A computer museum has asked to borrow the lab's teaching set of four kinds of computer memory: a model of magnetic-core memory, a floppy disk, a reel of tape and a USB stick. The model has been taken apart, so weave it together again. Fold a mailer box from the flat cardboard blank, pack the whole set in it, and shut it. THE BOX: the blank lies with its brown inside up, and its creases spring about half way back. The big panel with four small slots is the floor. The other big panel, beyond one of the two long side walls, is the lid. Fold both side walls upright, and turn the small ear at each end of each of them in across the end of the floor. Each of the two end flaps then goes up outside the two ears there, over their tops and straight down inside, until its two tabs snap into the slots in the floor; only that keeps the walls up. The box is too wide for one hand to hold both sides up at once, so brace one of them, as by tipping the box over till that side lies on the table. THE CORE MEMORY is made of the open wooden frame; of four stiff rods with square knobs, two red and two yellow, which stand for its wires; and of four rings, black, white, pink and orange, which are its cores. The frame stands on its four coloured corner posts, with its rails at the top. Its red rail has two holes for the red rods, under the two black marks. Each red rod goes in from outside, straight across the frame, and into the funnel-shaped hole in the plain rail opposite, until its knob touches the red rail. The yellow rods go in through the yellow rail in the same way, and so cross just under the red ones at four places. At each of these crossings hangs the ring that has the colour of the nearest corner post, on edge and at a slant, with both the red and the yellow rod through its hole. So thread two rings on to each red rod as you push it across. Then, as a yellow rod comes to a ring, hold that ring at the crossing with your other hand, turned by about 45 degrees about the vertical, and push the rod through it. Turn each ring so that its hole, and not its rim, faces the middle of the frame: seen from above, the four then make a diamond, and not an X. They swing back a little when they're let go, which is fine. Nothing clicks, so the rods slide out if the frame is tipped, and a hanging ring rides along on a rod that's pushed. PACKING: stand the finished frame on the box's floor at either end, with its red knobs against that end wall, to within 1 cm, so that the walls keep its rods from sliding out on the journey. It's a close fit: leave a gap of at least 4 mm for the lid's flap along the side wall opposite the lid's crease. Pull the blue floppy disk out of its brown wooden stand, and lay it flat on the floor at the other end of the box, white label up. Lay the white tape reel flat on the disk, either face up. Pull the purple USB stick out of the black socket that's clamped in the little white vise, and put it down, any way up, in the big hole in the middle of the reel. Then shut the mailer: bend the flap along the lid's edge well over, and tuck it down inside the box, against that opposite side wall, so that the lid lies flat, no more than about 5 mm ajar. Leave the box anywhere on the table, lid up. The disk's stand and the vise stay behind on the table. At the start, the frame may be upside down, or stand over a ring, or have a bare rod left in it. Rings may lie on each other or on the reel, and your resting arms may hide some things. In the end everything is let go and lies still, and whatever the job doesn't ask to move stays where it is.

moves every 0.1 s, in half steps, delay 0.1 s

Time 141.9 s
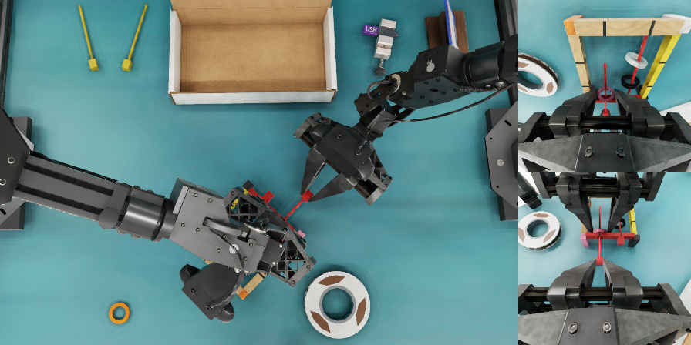C578 R520683275447565446428499569011 L508685263517597518429500570031

R486506489
R490504494
R495506497
R497504501
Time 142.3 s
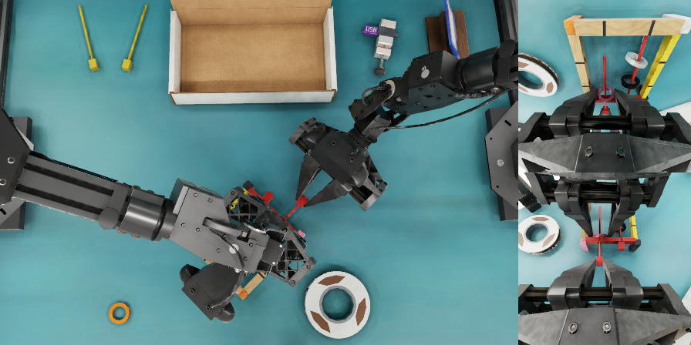C578 R518683273447566446428499569011 L508685263517597518429500570031

R497504501
R497504501
R499504502
R499504502
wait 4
L500500500500500500514
L500500500500500500506
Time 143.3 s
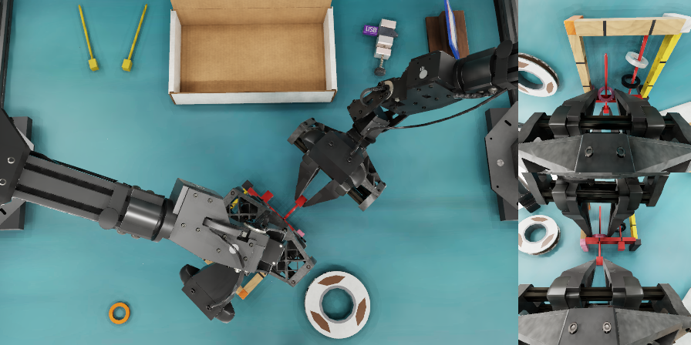C578 R518684273447566446428500569011 L508685263517597518429500570031

hold
hold
hold
hold
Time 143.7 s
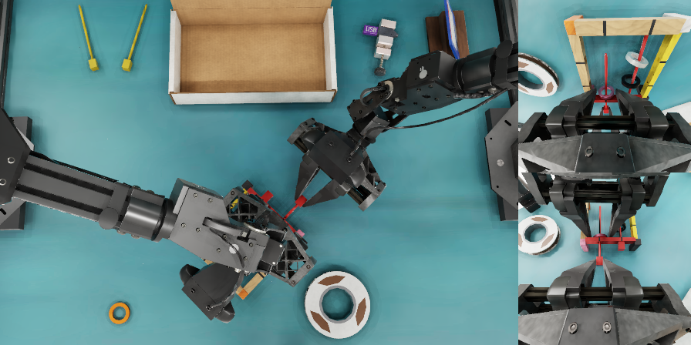C578 R518684273447566446428500569011 L508685263517597518429500570036

hold
L492460495498500503500
L482420491494500506500
L460414477484500514500
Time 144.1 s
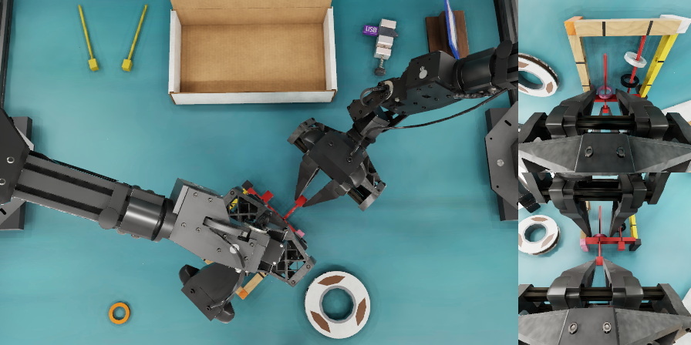C578 R518684273447566446428500569011 L507683263515597517429498570036

L445426467473500521500
L457458475480500516500
L453470473478500517500
L439476466473500523500
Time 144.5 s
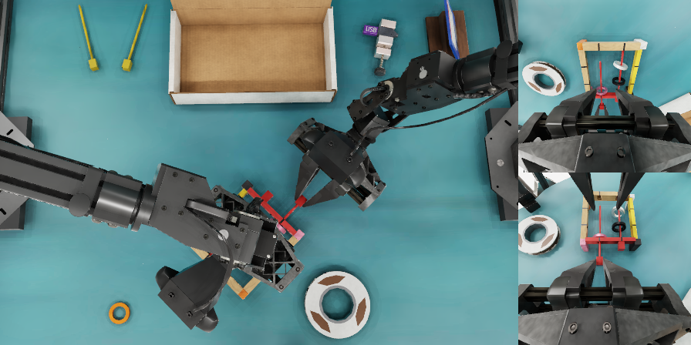C578 R518684273447566446428500569011 L500673259504600506428499570036

L449480472478502519500
L440490471477502521500
L429494467474500526500
L442494472480500520500
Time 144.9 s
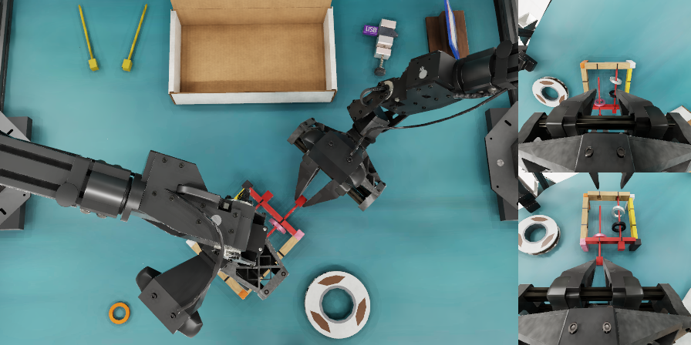C578 R518684273447566446428500569011 L491671253492599492429500570036

L437496472479502522500
L427498466474502526500
L441496474480500520500
L436496471477500521500
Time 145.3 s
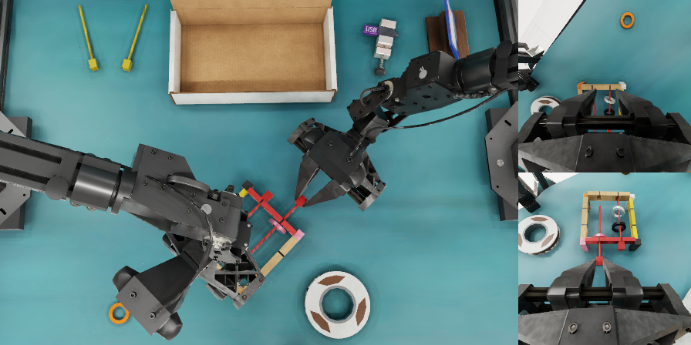C578 R518684273447566446428500569011 L481670248479596479429500570036

L427498466472500525500
L441498474479500522500
L436502471478502524500
L425504464473502528500
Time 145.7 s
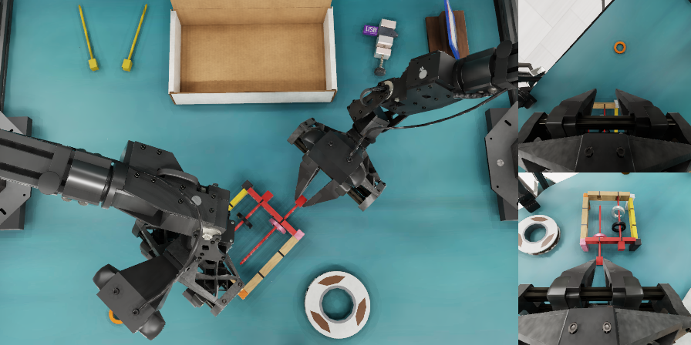C578 R518684273447566446428500569011 L473670244470590468428500570036

L440502471479500522500
L438508470476500523500
L427516466473500528500
L442512475478500524500
